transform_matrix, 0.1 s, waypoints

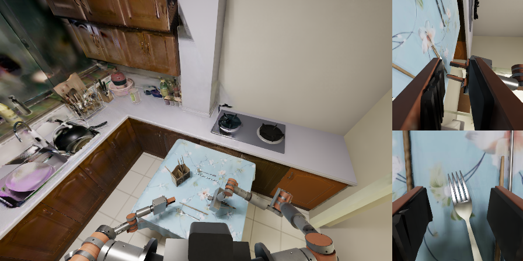R 376 -64 79, 12 30 -95, 93 -36 1, 42. L 360 213 152, 48 -85 -21, 10 -18 98, 17. Camera -71 32 1318, 69 3 -72, 3 -100 0
right matrix: 0.335 0.934 0.123 0.376 0.886 -0.357 0.296 -0.064 0.320 0.010 -0.947 0.079; gripper: 0.042
left matrix: 0.871 0.104 0.481 0.360 0.492 -0.183 -0.851 0.213 -0.001 0.978 -0.210 0.152; gripper: 0.017

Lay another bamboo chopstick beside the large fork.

right matrix: 0.358 0.928 0.102 0.375 0.896 -0.372 0.244 -0.177 0.264 0.004 -0.964 0.079
left matrix: 0.872 0.109 0.477 0.360 0.489 -0.178 -0.854 0.213 -0.008 0.978 -0.208 0.151; gripper: 0.016
